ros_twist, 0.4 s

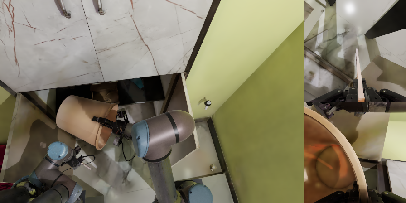R 410 152 1117, 43 89 -15, -4 19 98, 10. L 260 306 936, 6 5 -100, -64 77 0, 9. Camera 52 -32 2183, 38 -10 -92, -9 -99 7

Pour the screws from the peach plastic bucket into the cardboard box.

right_twist: {linear: {x: -0.047, y: -0.051, z: -0.276}, angular: {x: -0.67, y: 0.29, z: -0.02}}
right_gripper: {position: 0.000}
left_twist: {linear: {x: 0.000, y: 0.000, z: 0.000}, angular: {x: 0.00, y: 0.00, z: 0.00}}
left_gripper: {position: 0.000}
